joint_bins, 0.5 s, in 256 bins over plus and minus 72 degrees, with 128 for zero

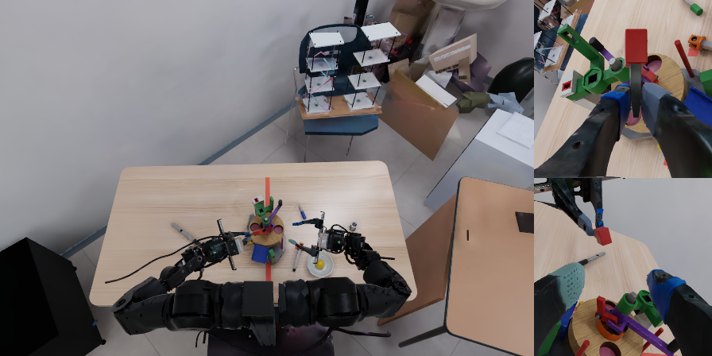R joints 14 54 -42 76 -7 27 67, 250 -90 249, 20 98 5, 87 -20 45, 48. L joints -2 -61 38 113 -6 -16 -6, 258 59 218, 50 -78 -38, -82 -27 -51, 6. Camera -131 -18 1224, 52 1 -86, -2 -100 -2

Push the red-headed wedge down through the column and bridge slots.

144 129 117 129 121 127 129 84 112 134 132 128 134 111 127 0
